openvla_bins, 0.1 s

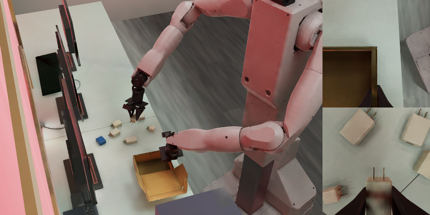R -140 51 2198, -16 90 41, -87 -32 37, 31. L 38 242 2019, -8 44 90, 97 -18 18, 6. Base. Head -44 60. Camera 1548, 0 -76 -65

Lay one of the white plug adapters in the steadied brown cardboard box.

134 133 115 126 122 121 72 128 128 128 128 128 128 2 128 128 128 128 128
